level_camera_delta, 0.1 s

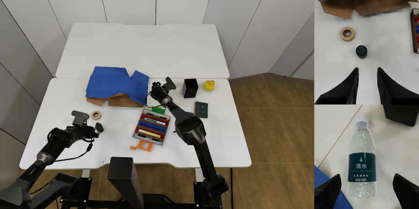R 61 917 676, 17 79 59, 61 39 -69, 77. L -292 830 391, 13 82 55, 97 1 -24, 26. Camera 997, 2 84 54, 100 -3 0

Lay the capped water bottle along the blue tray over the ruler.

R503498506502501501501 L500500500500500500501
